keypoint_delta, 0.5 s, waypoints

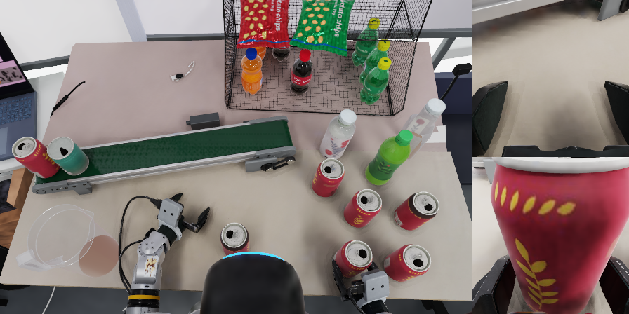R 226 817 162, -25 24 94, 97 2 25, 66. L -148 834 312, 47 33 82, 87 -5 -49, 82. Camera 853, -4 88 47, 100 4 0

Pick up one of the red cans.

R508482510491499487454498495 L493484477509490494514487503
